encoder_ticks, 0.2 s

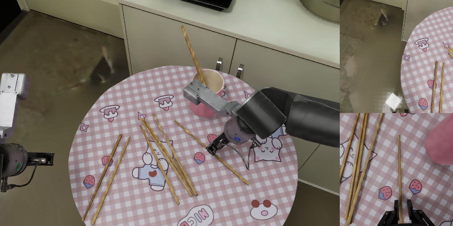R joints 69 41 -89 -90 108 55 -36, 475 -125 41, 25 14 -96, 51 -86 0, 14. L joints -88 65 101 -102 -116 46 31, 490 271 131, 40 -12 -91, -27 -96 0, 14. Camera 122 73 823, 51 -12 -85, -23 -97 0
2831,2517,1041,1021,3274,2670,1642,14,1051,2787,3194,888,731,2577,2405,14

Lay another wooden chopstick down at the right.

2843,2511,1011,1031,3264,2660,1673,15,1051,2787,3194,888,731,2577,2405,15
